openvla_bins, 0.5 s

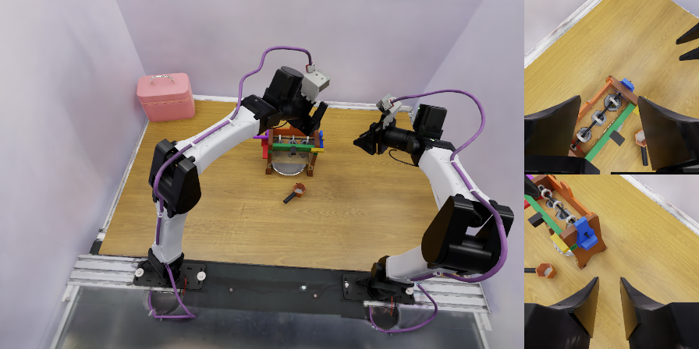R 302 -112 840, -66 -35 66, 70 -59 39, 29. L 141 -173 822, 69 -20 70, 62 67 -42, 75. Camera 843, 2 -54 -84

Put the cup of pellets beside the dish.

128 128 128 128 128 128 88 127 128 129 128 127 128 221
